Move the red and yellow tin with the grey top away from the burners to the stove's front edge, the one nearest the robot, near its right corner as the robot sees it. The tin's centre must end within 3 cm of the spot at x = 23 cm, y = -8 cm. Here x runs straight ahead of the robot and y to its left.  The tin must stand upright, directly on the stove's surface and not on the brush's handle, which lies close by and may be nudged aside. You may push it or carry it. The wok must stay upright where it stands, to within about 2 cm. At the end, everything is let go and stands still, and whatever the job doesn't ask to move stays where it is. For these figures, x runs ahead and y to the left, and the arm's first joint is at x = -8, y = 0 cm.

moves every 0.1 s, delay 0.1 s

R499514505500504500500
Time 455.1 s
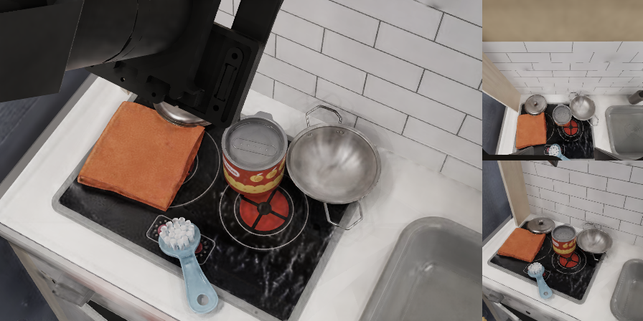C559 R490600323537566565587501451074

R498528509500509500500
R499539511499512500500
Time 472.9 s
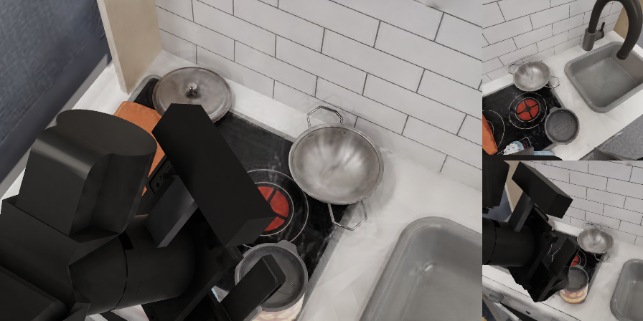C559 R496644303567563539551500414073

hold
hold
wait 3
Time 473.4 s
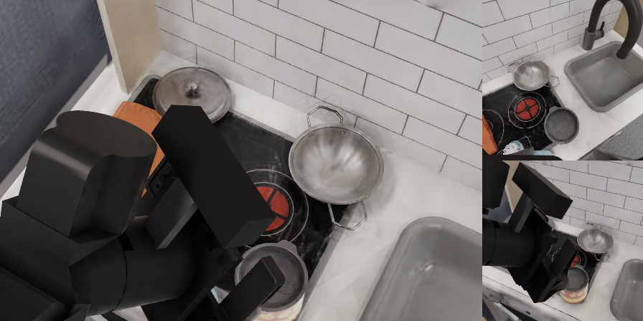C559 R496644303567563539551500414073

hold
hold
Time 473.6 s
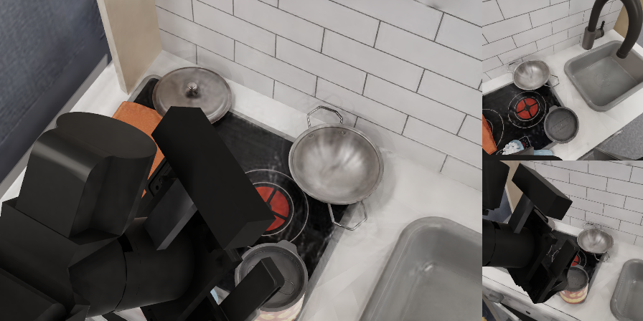C559 R496644303567563539551500414073

hold
hold
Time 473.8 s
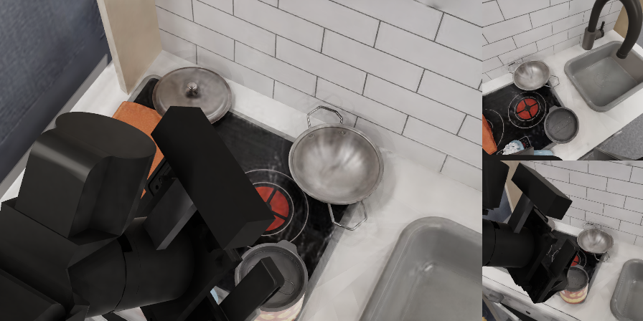C559 R496644303567563539551500414073

hold
hold
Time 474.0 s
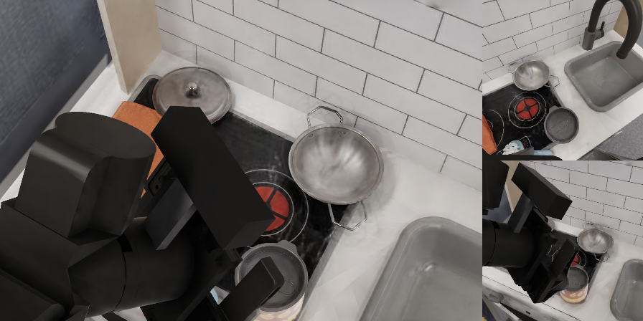C559 R496644303567563539551500414073

done
